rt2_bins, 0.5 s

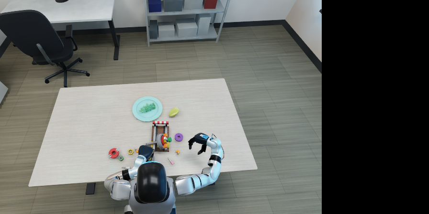R 228 -259 149, -63 53 -57, 65 76 -1, 45, tips -56 55 113, -54 108 120, -62 49 36. L 224 25 78, -5 -7 -100, 80 -59 0, 19, tips 1 68 123, 1 95 129, 42 42 54. Camera -154 -32 1215, 56 -3 -83, -7 -100 -1

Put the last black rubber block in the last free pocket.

0 128 128 128 128 128 128 128 128 128 128 128 128 128 128 128 128 128 129 121 144 146 129 251 128 128 128 128 128 128 128 128 128
